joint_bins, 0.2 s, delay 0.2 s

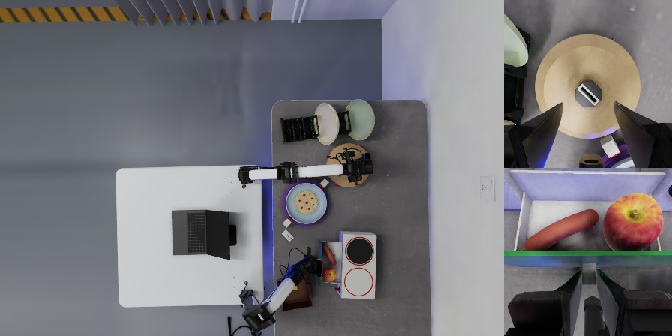R joints 38 94 51 -18 22 33, 336 -131 43, 57 -3 -82, -5 -100 1, 16. L joints 4 130 133 -78 -3 -13, 493 332 142, 23 7 -97, 27 -96 0, 63. Camera 63 333 2005, -1 0 -100, 100 -2 -1

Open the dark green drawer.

131 125 124 127 129 131 0 128 128 128 128 128 128 186
